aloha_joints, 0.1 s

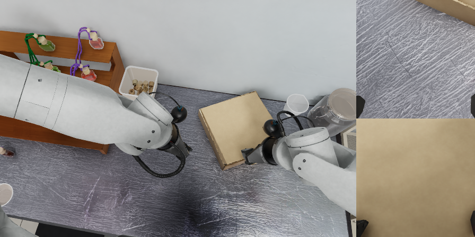R joints -25 -19 -3 -122 101 44 -34, 374 -185 88, 33 18 -93, 47 -88 0, 81. L joints 156 53 -135 -126 -138 21 39, 340 59 140, 25 -18 -95, -58 -82 0, 82. Camera 106 9 815, 40 7 -91, 17 -99 0
[2.718, 0.932, -2.360, -2.201, -2.401, 0.364, 0.688, 0.99, -0.432, -0.335, -0.046, -2.121, 1.764, 0.768, -0.602, 0.99]

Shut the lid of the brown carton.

[2.718, 0.932, -2.360, -2.201, -2.401, 0.364, 0.688, 1.00, -0.438, -0.342, -0.052, -2.114, 1.762, 0.767, -0.605, 1.00]
